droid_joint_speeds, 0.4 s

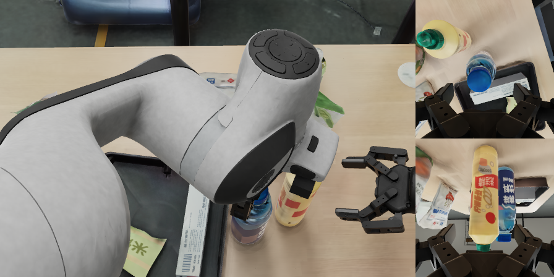R joints -2 1 -24 -150 67 108 -15, 401 -227 183, 23 86 -45, -97 25 0, 85. L joints -68 -4 28 -133 2 130 28, 383 -72 233, 0 0 -100, -91 41 0, 85. Camera 104 2 905, 48 0 -88, 0 -100 0

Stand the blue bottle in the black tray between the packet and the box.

[0.00, 0.00, 0.00, 0.00, 0.00, 0.00, 0.00, 0.00, 0.01, 0.08, -0.01, -0.03, -0.05, 0.10, 0.03, 0.01]
